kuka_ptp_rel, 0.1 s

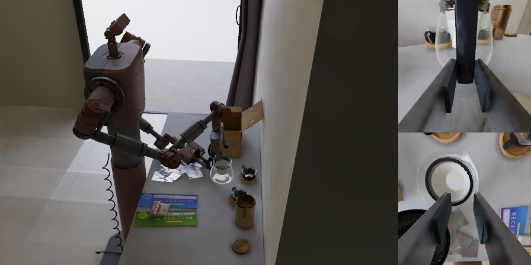R joints 149 -105 -125 -59 22 109 46, 479 -25 162, 9 1 -100, -9 -100 -2, 25. L joints -61 -108 109 -84 65 -21 -34, 411 55 42, 80 -57 -17, -58 -82 1, 19. Camera 534 -1562 1356, -8 82 -56, 99 10 0

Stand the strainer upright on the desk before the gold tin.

R: PTP_REL {A1 2.67, A2 -0.49, A3 -1.93, A4 4.51, A5 3.62, A6 -1.16, A7 3.29}
R: GRIP(24.2)
L: GRIP(0.0)
